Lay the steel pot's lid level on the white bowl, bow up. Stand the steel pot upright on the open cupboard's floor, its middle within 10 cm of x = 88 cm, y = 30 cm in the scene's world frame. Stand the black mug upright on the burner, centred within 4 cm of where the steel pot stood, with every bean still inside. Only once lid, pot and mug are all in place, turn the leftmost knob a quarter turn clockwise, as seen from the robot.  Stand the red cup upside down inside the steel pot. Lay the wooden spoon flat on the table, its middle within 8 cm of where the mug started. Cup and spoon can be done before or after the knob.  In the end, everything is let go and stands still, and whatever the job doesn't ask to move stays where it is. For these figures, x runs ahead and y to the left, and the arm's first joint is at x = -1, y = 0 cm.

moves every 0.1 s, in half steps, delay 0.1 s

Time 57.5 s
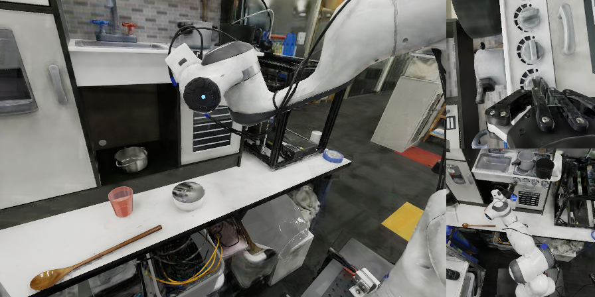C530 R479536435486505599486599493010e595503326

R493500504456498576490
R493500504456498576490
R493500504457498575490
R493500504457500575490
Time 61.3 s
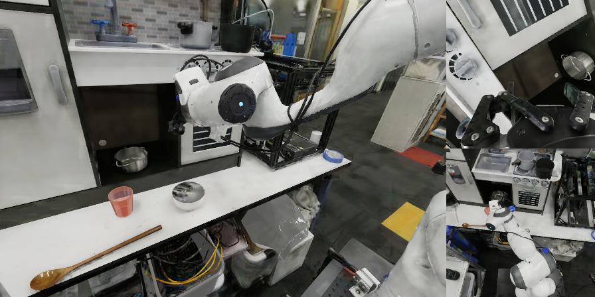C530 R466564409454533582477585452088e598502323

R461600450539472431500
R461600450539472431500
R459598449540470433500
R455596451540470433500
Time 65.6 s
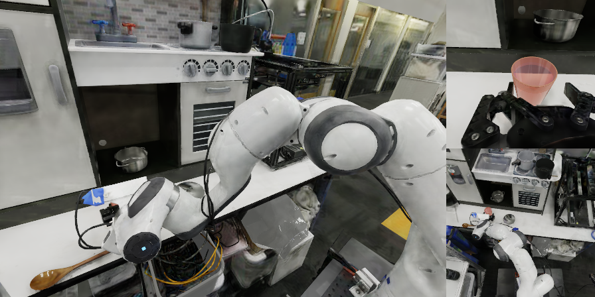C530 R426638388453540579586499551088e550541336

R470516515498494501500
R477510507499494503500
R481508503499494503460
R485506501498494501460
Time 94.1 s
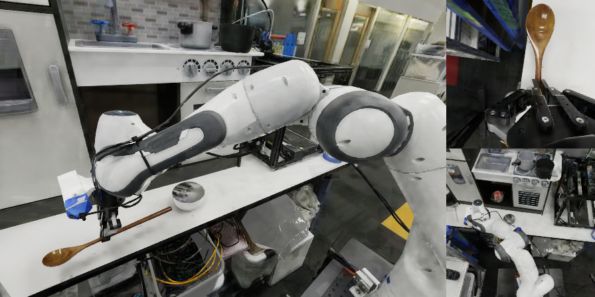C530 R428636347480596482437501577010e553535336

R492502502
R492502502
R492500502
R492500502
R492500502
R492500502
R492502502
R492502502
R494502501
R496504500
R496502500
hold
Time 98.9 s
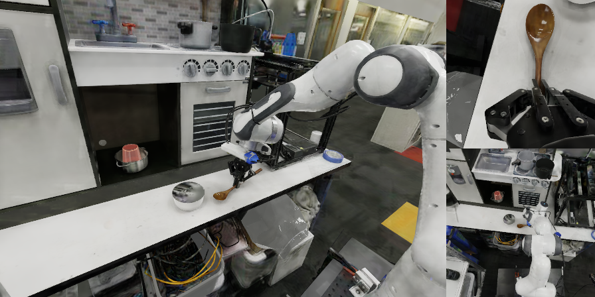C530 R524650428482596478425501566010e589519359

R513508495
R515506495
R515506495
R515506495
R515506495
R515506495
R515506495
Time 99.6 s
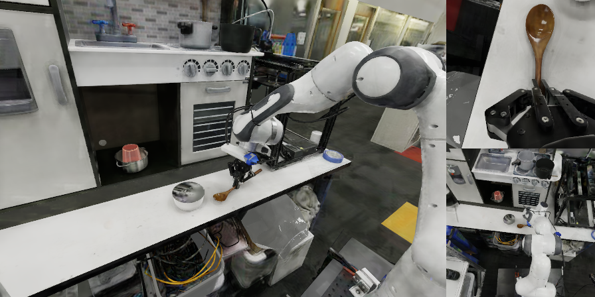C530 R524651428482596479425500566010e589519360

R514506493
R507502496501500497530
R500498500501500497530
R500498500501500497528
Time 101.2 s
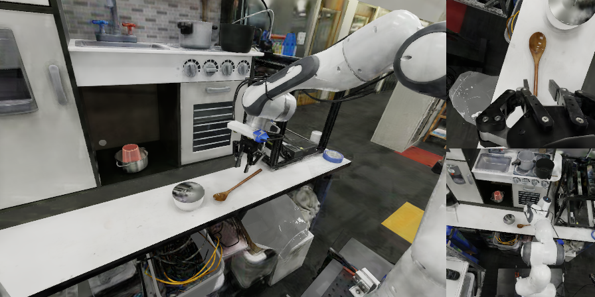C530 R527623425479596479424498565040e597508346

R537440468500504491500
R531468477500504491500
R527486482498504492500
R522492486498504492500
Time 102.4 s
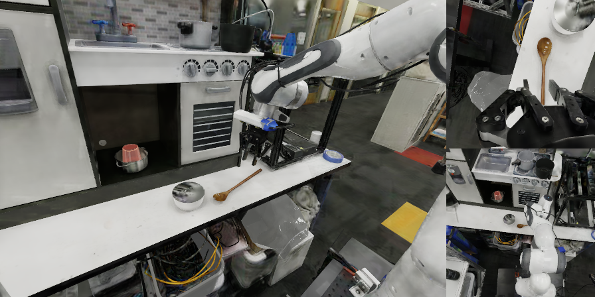C530 R532613420482596479426501567040e602504338

hold
hold
hold
hold
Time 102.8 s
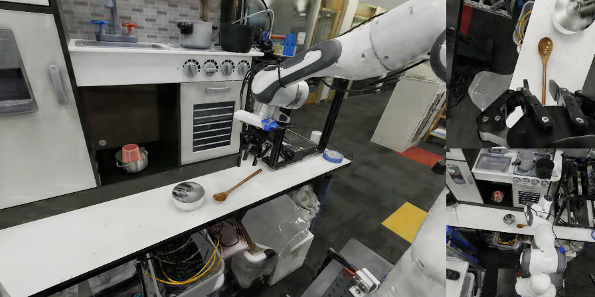C530 R532613420483596479426501567040e602504338

hold
hold
hold
hold
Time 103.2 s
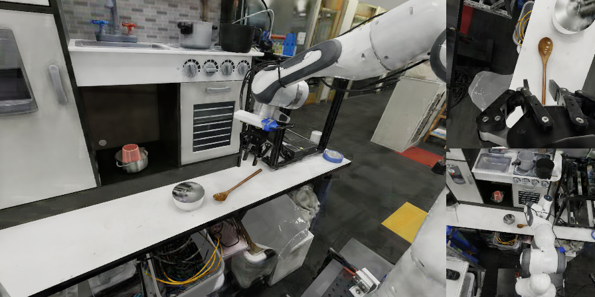C530 R532614420483596479426501567040e602504338

hold
hold
hold
hold
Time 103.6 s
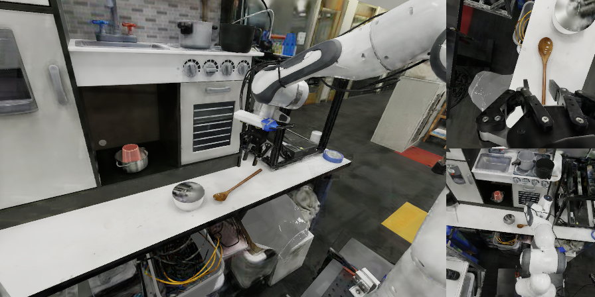C530 R532614420483596479426501567040e602504338

hold
hold
hold
hold
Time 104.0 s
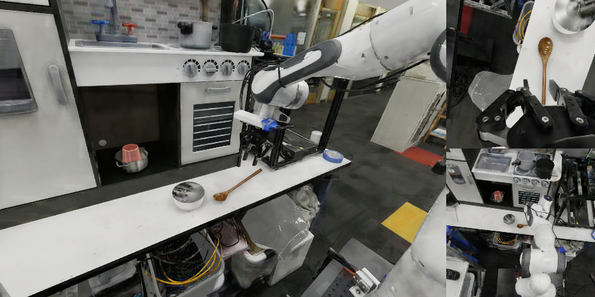C530 R532614420483596479426501567040e602504338

done
